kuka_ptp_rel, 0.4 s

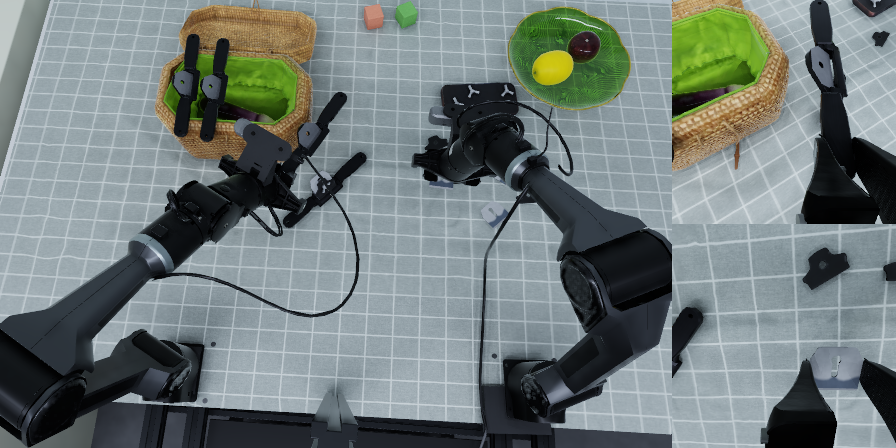R joints 21 108 -71 1 49 24, 357 -149 62, 16 6 -99, -5 -100 -7, 44. L joints -28 75 -43 2 21 -2, 307 133 148, 57 -31 -76, -48 -88 0, 24. Camera -4 32 878, 30 1 -95, 5 -100 0

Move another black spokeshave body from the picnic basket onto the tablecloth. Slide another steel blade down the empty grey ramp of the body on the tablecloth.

R: PTP_REL {A1 3.96, A2 -4.31, A3 7.62, A4 -1.20, A5 -9.42, A6 -2.67}
R: GRIP(38.6)
L: PTP_REL {A1 -5.08, A2 -0.05, A3 4.38, A4 -8.48, A5 -4.94, A6 12.09}
L: GRIP(0.3)
